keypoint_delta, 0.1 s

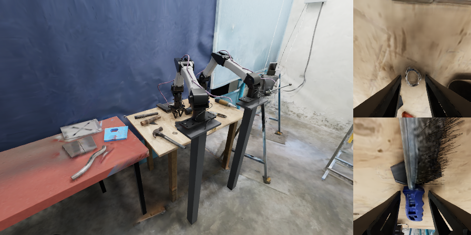R 240 628 1362, 1 100 -1, -65 2 76, 53. L 10 633 1122, 1 100 -2, 74 1 67, 45. Camera 646, 0 50 87, 100 0 0

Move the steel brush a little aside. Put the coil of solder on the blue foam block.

R500500500473501532527499468 L501504498466499470532500531
